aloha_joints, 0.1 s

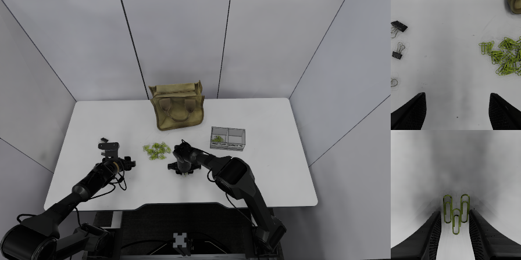R joints 46 128 -85 0 52 46, 288 1 13, 0 1 -100, 0 -100 -1, 27. L joints -21 69 -33 33 27 -49, 285 256 154, 58 4 -82, 6 -100 0, 59. Camera -92 -46 1030, 51 0 -86, -1 -100 0
[-0.365, 1.213, -0.569, 0.576, 0.468, -0.859, 0.59, 0.804, 2.239, -1.491, -0.008, 0.902, 0.809, 0.27]

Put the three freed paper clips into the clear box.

[-0.365, 1.213, -0.569, 0.576, 0.468, -0.859, 0.61, 0.803, 2.243, -1.495, -0.008, 0.914, 0.808, 0.22]
